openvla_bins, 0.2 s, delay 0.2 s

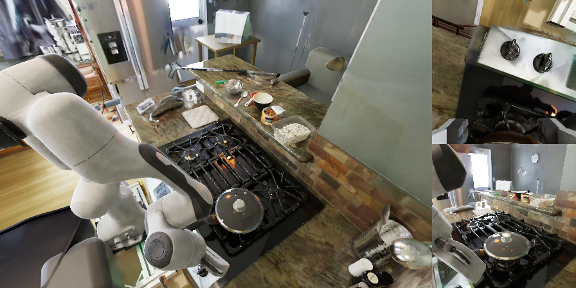R -33 350 663, 32 44 84, -79 -37 50, 61. Camera 872, 0 -71 -71

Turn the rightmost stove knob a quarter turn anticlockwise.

117 150 142 135 137 134 103
